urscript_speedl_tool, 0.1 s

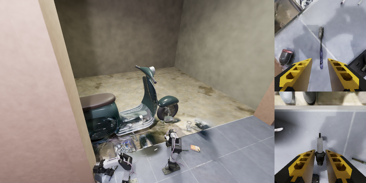R 403 1392 1074, -7 99 12, 94 3 35, 24. L -278 1372 748, 18 89 41, 93 -1 -37, 36. Camera 1635, 0 49 87, 100 0 0

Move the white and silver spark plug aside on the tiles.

speedl(in_tool([-0.020, 0.047, 0.137, -0.06, 0.05, 0.07]), a=5) # right
rq_move(255) # right
speedl(in_tool([0.000, 0.000, 0.000, 0.00, 0.00, 0.00]), a=5) # left
rq_move(157) # left
